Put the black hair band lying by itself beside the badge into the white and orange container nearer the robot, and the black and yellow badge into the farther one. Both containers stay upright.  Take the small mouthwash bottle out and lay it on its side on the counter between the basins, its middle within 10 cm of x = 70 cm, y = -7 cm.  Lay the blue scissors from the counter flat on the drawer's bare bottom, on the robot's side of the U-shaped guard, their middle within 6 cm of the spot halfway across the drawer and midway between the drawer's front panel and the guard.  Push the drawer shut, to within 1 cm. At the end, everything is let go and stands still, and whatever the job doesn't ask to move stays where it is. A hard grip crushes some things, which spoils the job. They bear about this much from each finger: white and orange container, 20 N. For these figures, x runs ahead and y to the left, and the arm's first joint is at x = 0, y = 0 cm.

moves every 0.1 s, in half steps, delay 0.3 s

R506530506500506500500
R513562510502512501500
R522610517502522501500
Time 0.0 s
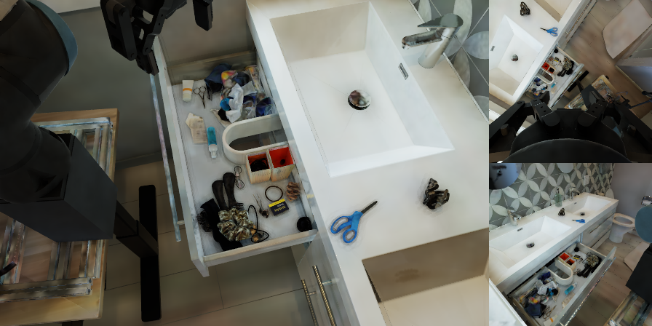C563 R476583329499600500437499422085

R528632523503526502500
R530650528503528502494
R530652528503528502494
R528652527503528502492
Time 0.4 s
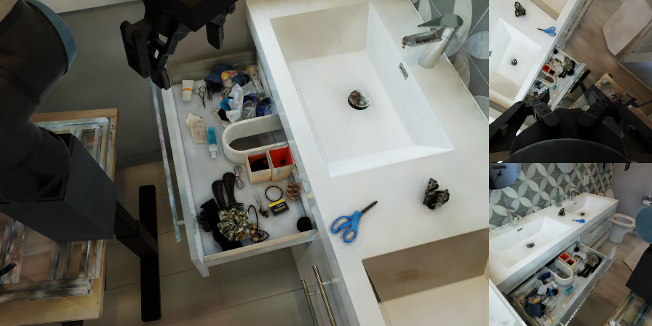C563 R479595330499600501430500428085

R526652526503528502500
R526652526503528502495
R526652526503528502500
R526652526505530503500
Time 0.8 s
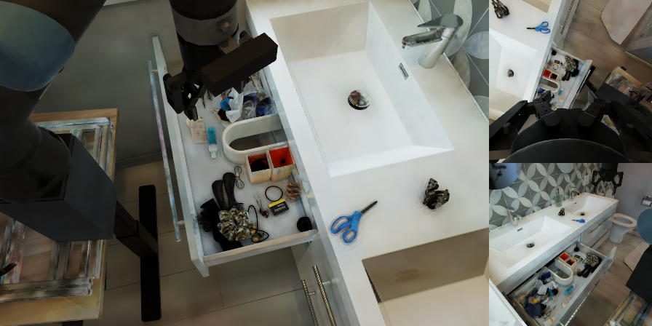C563 R486621335499600503419501442078

R526652526505528503500
R526652528504528505500
R526652528503528504500
R524652527503530504493
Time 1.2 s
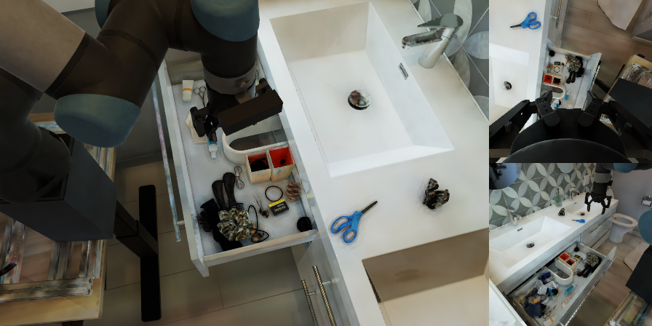C563 R492648339500600505410502457074

R526652526503530504493
R526650526504528505492
R528650527504528505500
R526648526504528505494
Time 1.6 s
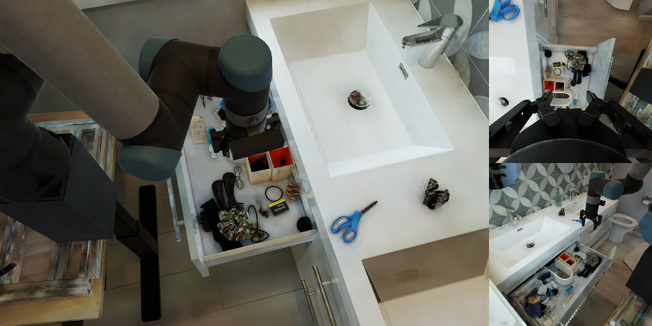C563 R497675343499600507403501474070

R526650526503528504500
R525650525503528504495
R526652524503528504500
R524650518503526504500
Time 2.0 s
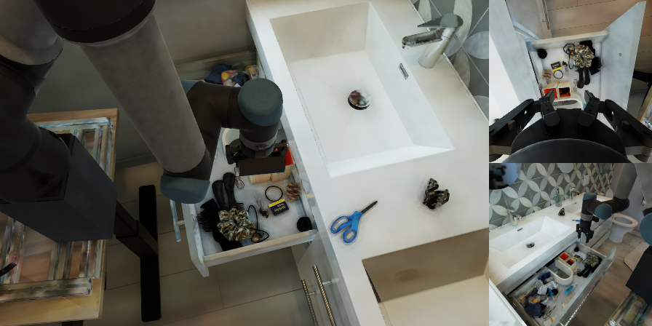C563 R503701347499600509400500492062

R522648514503524504500
R513620510501518503500
R509592508501514503500
R503546504499506502500
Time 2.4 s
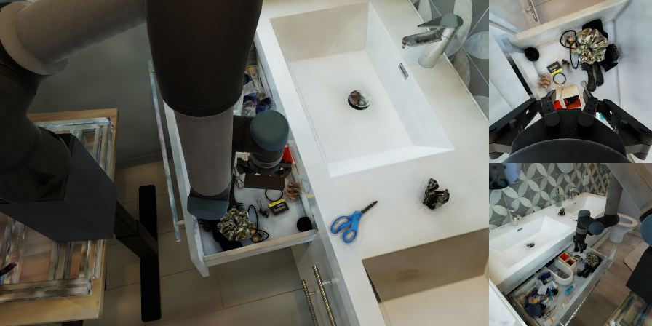C563 R509728351499599511400498509059

R499522502
R495502502
R495502502
R495502502
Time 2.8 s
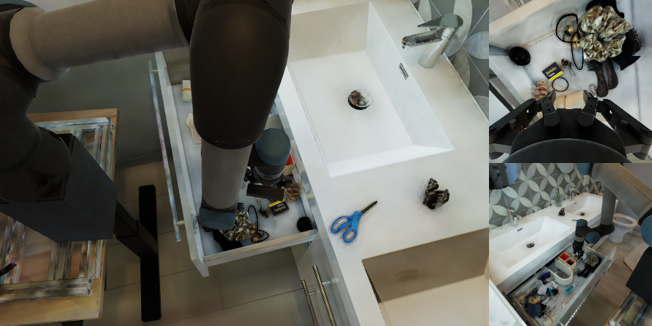C563 R511742352499599511401497517059

R495502502
hold
hold
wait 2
R504524505499500502479
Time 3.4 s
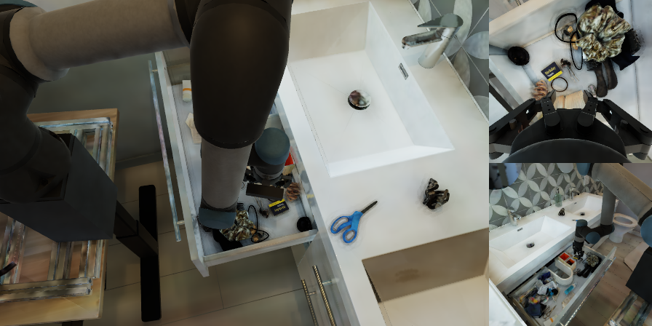C563 R511743352499599511401497516059

R509548509499500502479
R512566511497500501460
R510564510498500499474
R508548507498500499479
R507536504500500500494
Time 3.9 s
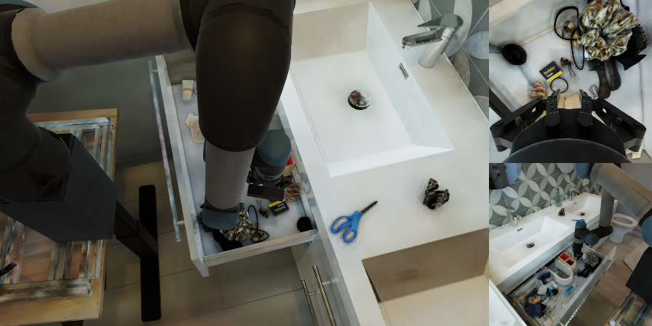C563 R511748353498599510401496516039

R503528502
R504528500
R502518501
R504508500
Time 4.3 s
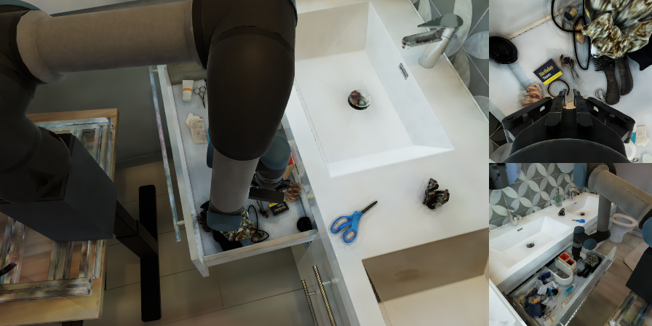C563 R512756354498600509401497516016

hold
hold
R503498499500500500484
R503498499500500500484
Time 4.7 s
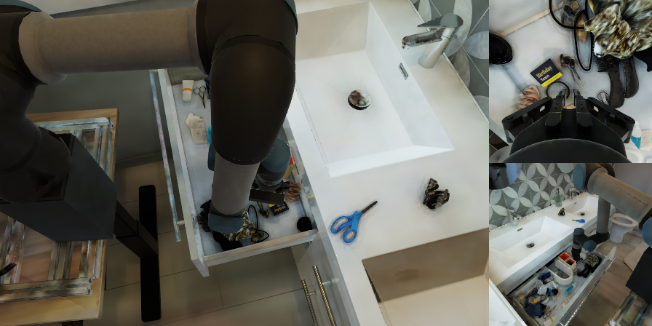C563 R512759354498600509401496516016

R502498501500500500487
hold
hold
hold
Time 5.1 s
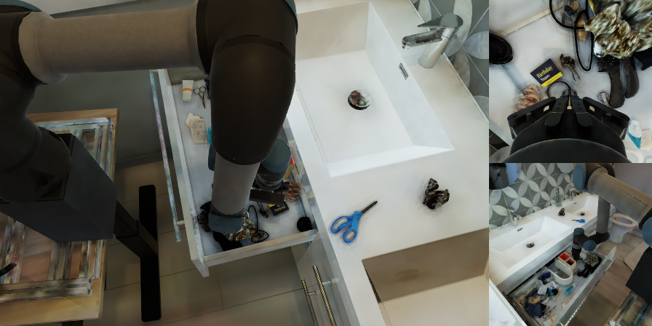C563 R512759354498600509401496516003

hold
R503472499500504500497
R500446500501508498497
R500422504505538496498
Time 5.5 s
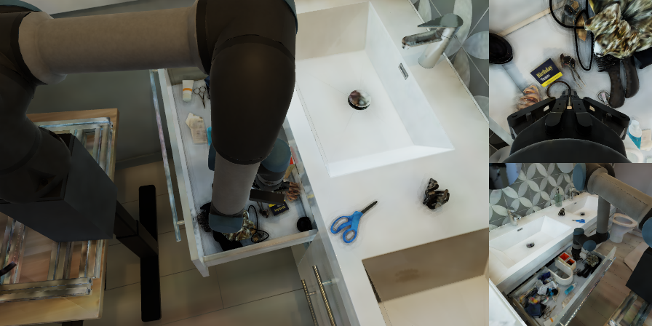C563 R513759354498600509401496516003

R496420507510566494500
R497420510515592497500
R500500500500500500500
R500500500500500500499
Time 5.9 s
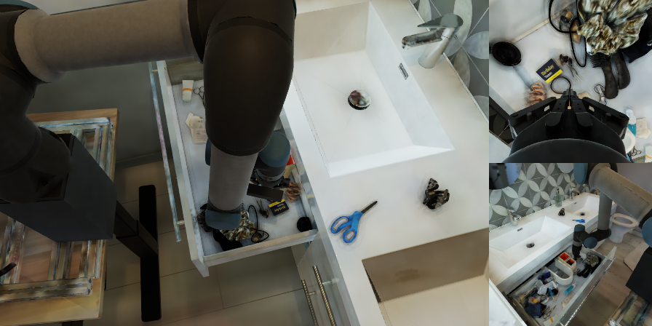C563 R513750355501599511404497529001

R499512497498484499499
R495480502504524500499
hold
hold
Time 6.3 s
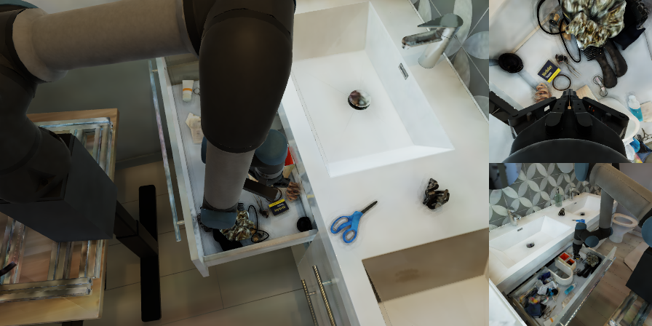C563 R513746355504599513410497544001

hold
hold
R497524496493478501514
R498548492487458499507
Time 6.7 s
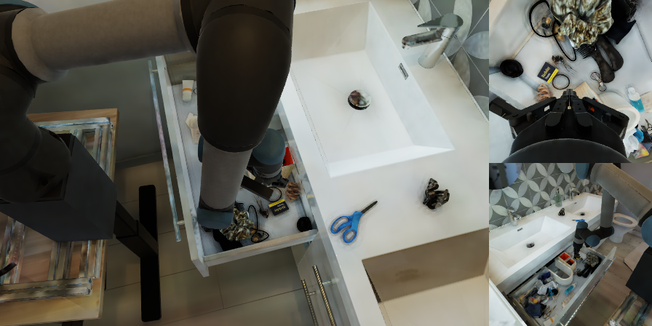C563 R512745355504599514413497548001

R498562492481448501513
R498556492483454502500
R496544495489470503506
R495536497495482502500
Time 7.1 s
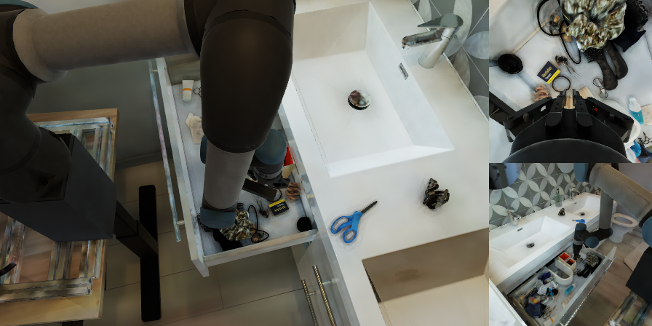C563 R513749354503600510406499534011

R496530500499494502500
R497530501
R497520501
R495512502
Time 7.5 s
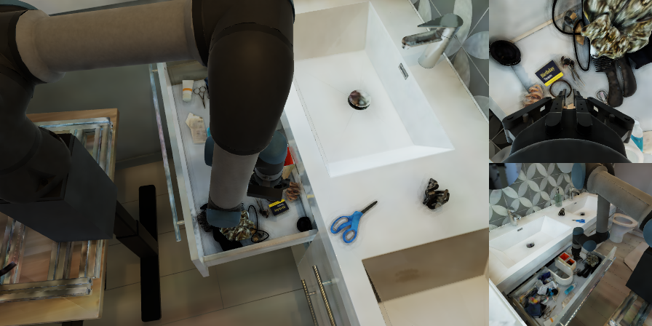C563 R513757354501600504402500517015

R496504500
R496504500
R496502500500500500485
R496502500500500500485
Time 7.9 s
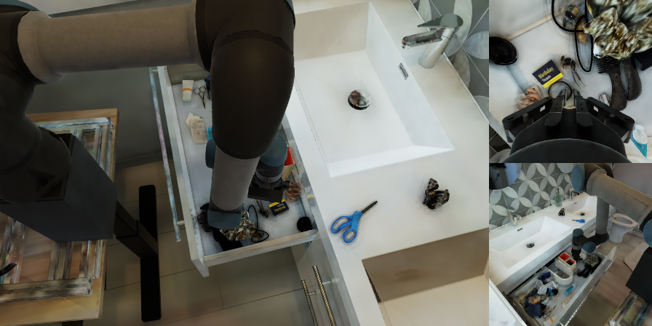C563 R513759354501600503401500516015

R497502501500500500487
R497502501500500500494
R497502501500500500494
R500500500500500500494
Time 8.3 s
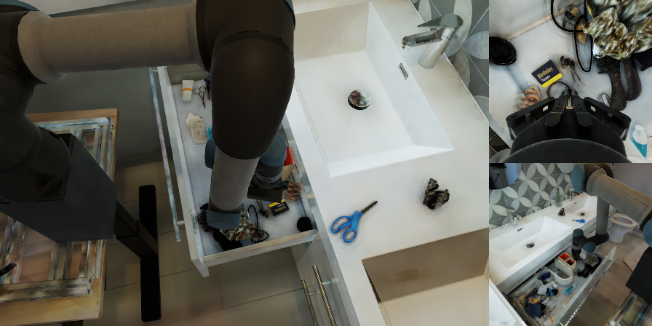C563 R512759354501600503401500516006

hold
hold
R500476500502502501494
R499450502504504500494
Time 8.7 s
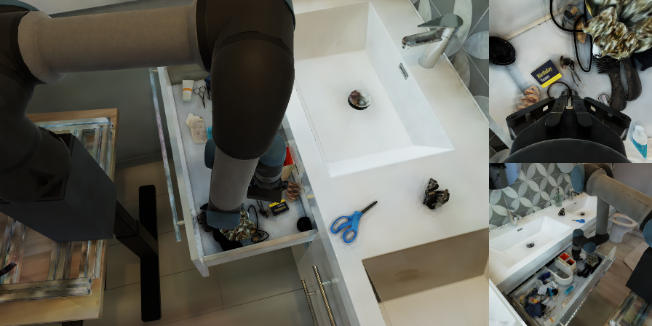C563 R512760354501600503401500516006

R498428503510528499494
R502426505514550496494
R501424507519580495494
R502422508522594494494
R501420510524604498494
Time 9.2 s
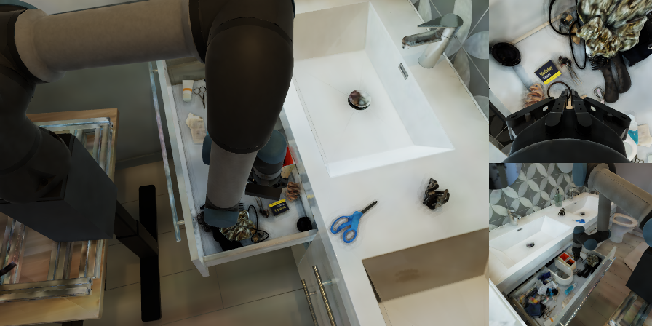C563 R511752354501600507403499525006

R501420510528604500494
R500432521535602503494
R499444527541600505494
R499466543550596510494
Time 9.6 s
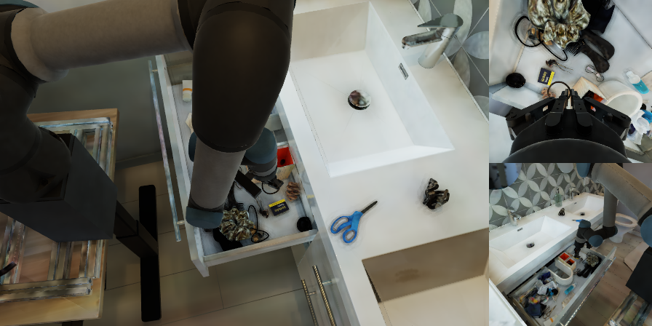C563 R511739356510598517433494574006

R497480551553592512494
R494494559558586519494
R493496558559582522494
R494498547550564521494
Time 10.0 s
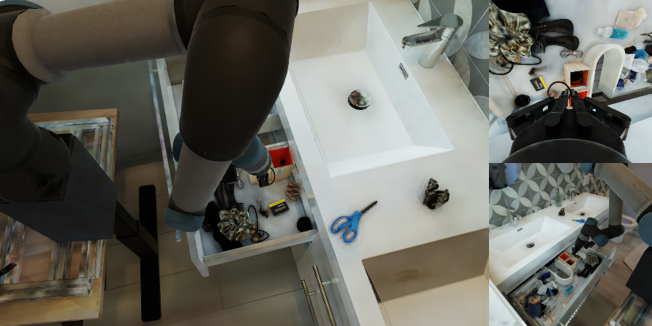C563 R510730361521592533488469594006

R496498537540548515494
R499498518520524509494
R501500507508510502494
hold
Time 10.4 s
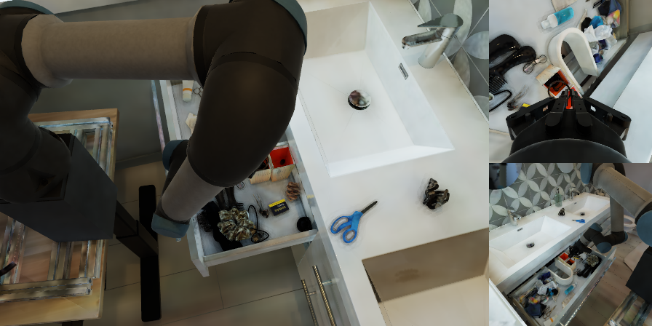C563 R509730371530581550535442574006

hold
hold
hold
hold
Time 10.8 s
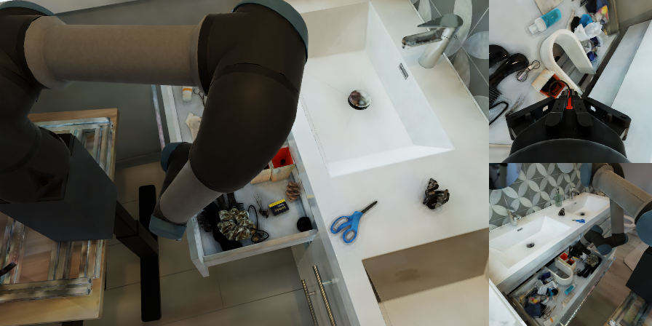C563 R508730373532579553541438567006

hold
R503516502
R503532506
R502544505
R498542503
R498540499
R498540499
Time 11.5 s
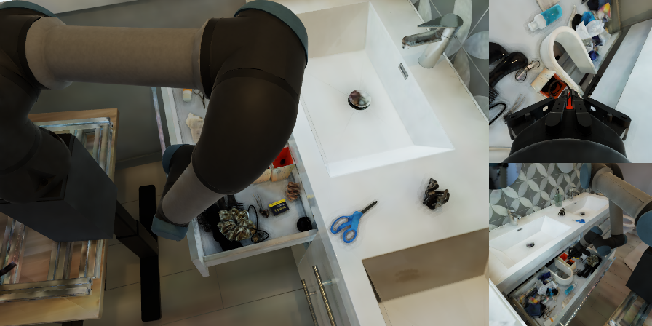C563 R509733373532579553541438567006

R498526499
R497512501
hold
hold
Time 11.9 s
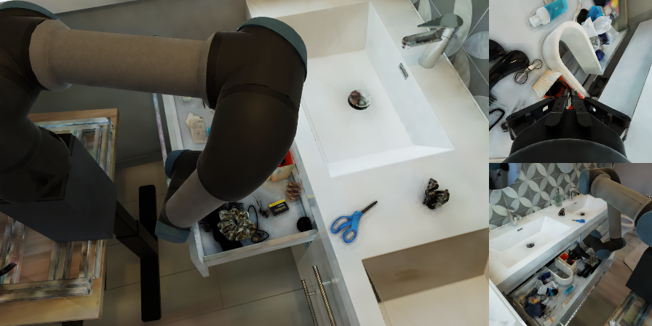C563 R509740373532579553541438567006

R498502499500500500514
R498500499500500500508
R498500499500500500508
hold
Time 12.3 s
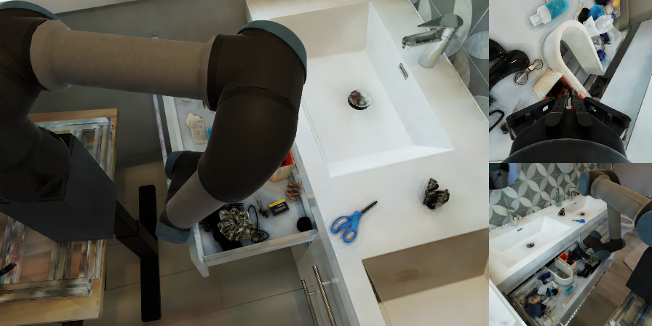C563 R509740373532579553541438567006

hold
hold
hold
hold
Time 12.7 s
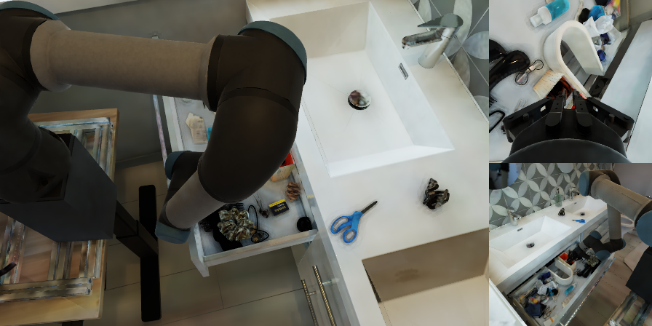C563 R509741373532579553541438567014

R494478490
R487454479
R494440458488492500506
R506444444475482500506
R536464424452460500519
R554482411436446503514
R566504406429430504526
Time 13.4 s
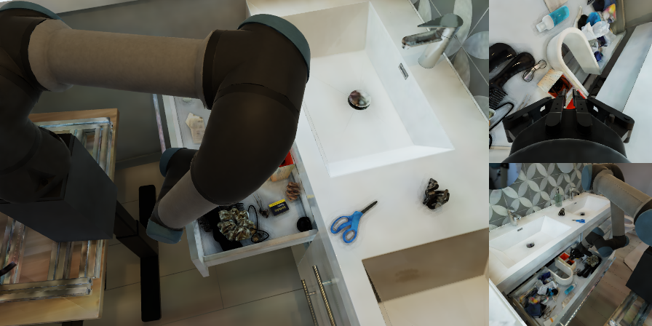C563 R507733369531581550539441571017

R563514409434426504515
R550544423445418499520
R542564434454414497509
R526568453470428497511
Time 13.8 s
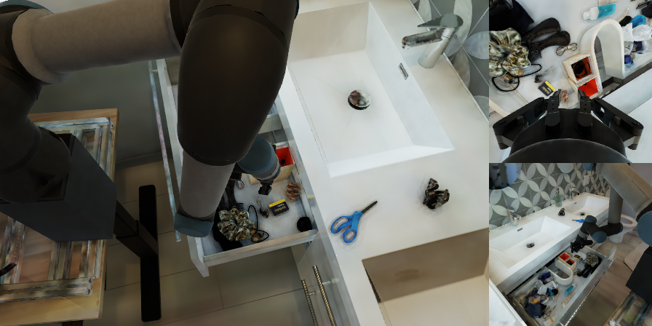C563 R516731353516596525511473596042

R519552467478444499505
R509526484490474501500
R504512493495488502500
hold
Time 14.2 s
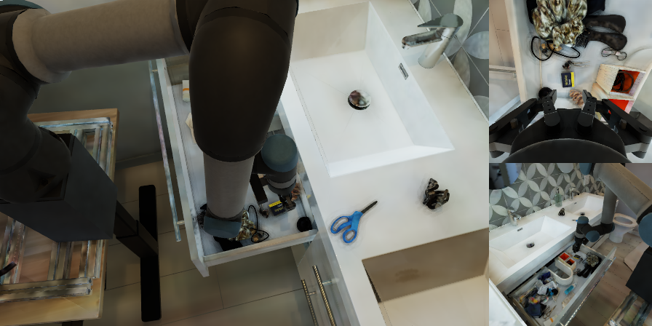C563 R523741342511599505464499593058

hold
hold
R503524504499500502494
R503548506499502502494
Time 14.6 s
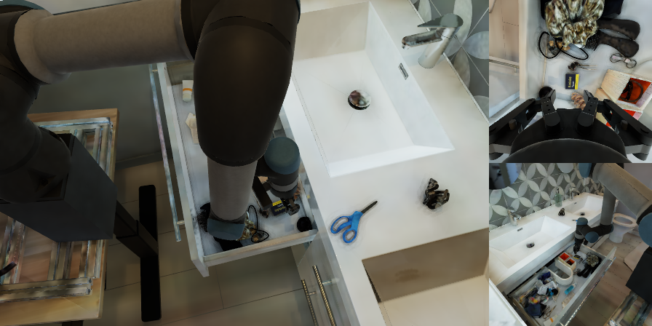C563 R524743340510599502456502590060

R504564509498502503490
R502560508500502504495
R503548506
R500540504
R498532503
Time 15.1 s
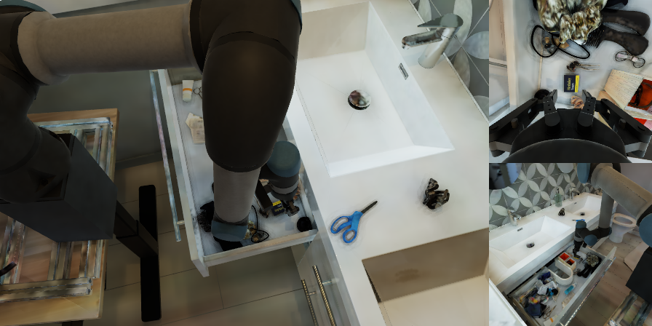C563 R524751341509600502457502590052

R498532503
R499522502
R499512502
hold
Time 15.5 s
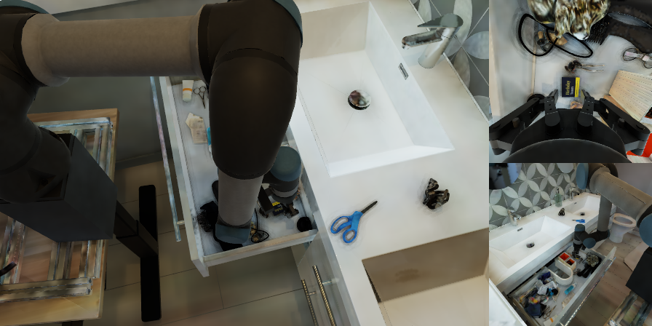C563 R525758342507600502457501590050

hold
R499500502500500500480
R499500502500500500480
R500500500500500500482
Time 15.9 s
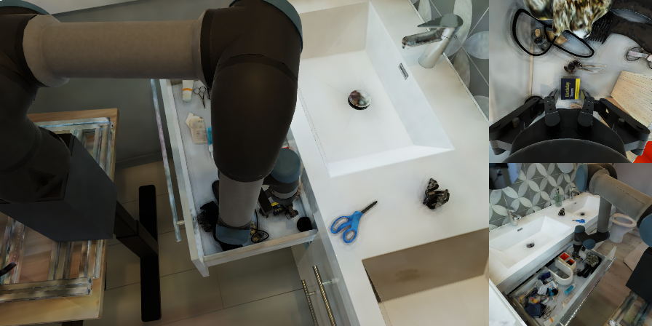C563 R525760342507600502457501590050

R500496500500500500492
R500498500500500500492
R498496499500500500492
R500498500
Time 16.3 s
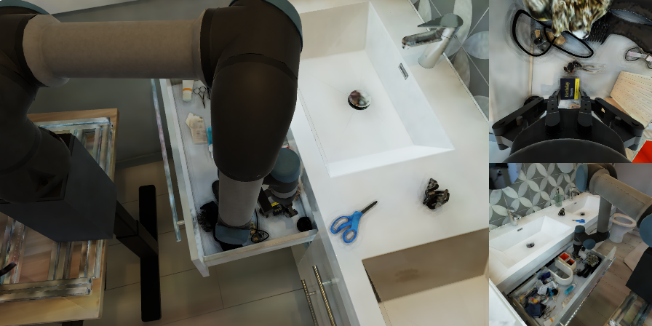C563 R525759342507600502457502590037

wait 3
R498474499501500494490
R494450499501500489490
R492420502504504481490
R496410507506506478490
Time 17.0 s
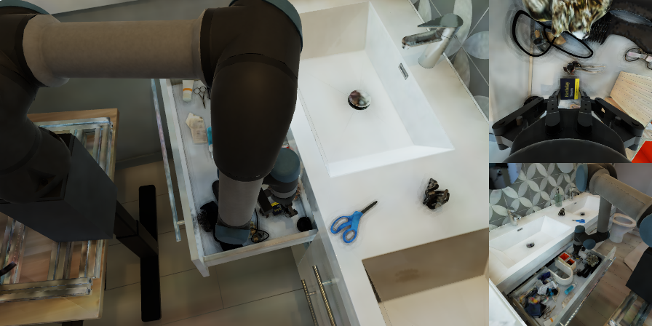C563 R524759342508600502457502590037

R502392522510512469490
R506384533513514464490
R503398568516520459490
R497422595518520460490
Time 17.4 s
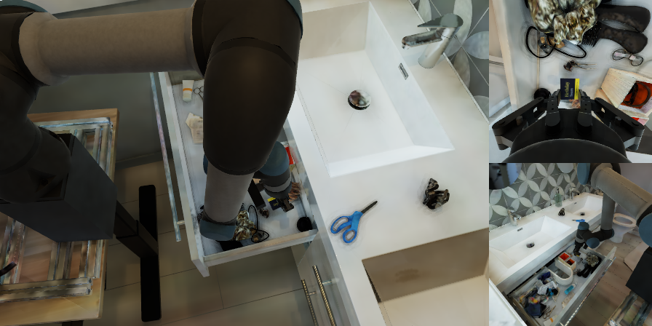C563 R523746343519598504460504591037

R489460618520520465490
R484480619518518471490
R485496597513514480490
R487498573509510484490
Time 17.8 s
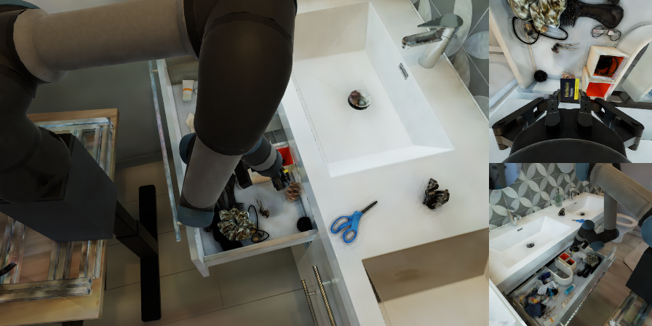C563 R523729355543590510471503596037

R494500536505504491490
R496502516
hold
hold
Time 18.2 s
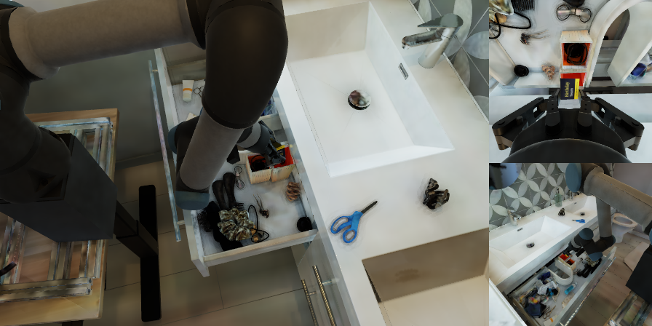C563 R521727372555582513479499598037

hold
R511512504
R527522508501500498490
R530530508
R520530505
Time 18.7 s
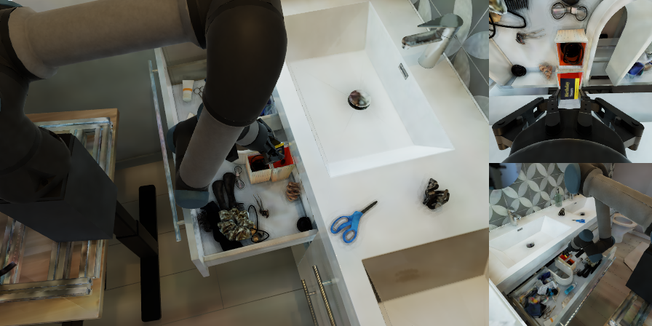C563 R521727373556582513480498598037

R507530504
R503530502
R499520502
R500510500
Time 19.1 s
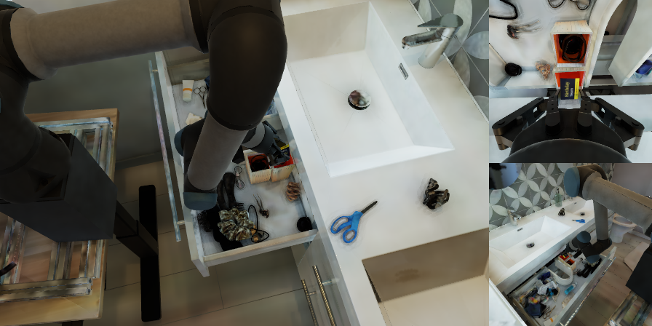C563 R525732374557581513480498598037

hold
hold
R500500500500500500514
R500500500500500500511
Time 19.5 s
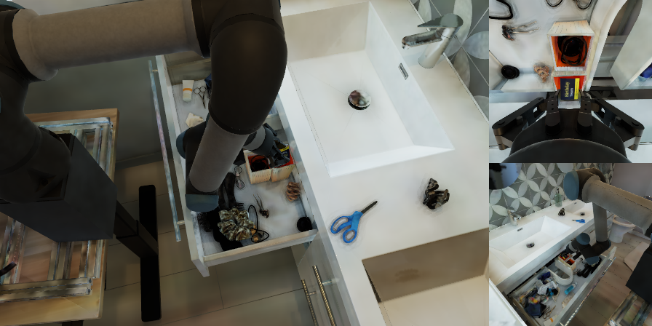C563 R525735374557581513480498598037

R500500500500500500511
hold
hold
hold
